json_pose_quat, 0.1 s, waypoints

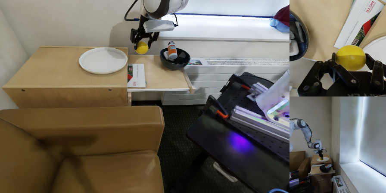R 611 127 143, 20 1 -98, 31 95 8, 70. Camera 102 619 503, 48 -51 -71, -68 -73 6
{"arm": {"position": [0.611, 0.127, 0.143], "rotation": [0.098, 0.159, 0.982, 0.023], "gripper": 0.070}}

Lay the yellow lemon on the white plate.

{"arm": {"position": [0.649, 0.165, 0.144], "rotation": [0.108, 0.166, 0.980, 0.014], "gripper": 0.030}}
